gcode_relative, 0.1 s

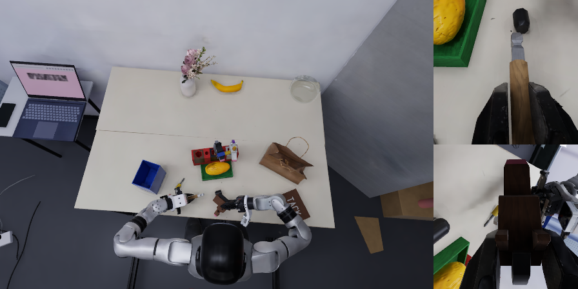R 181 -6 105, -8 91 -41, -40 35 85, 26. L 207 137 61, 38 -76 -53, -93 -34 -17, 13. Camera 66 27 1124, 35 2 -93, 8 -100 1

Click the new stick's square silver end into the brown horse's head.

T1 G91 G1 X3.8 Y0.2 Z0.5 A-0.2 B-3.5 C4.0 S0.0
T2 G91 G1 X0.6 Y-8.4 Z-0.2 A1.6 B-6.5 C-4.4 S0.0
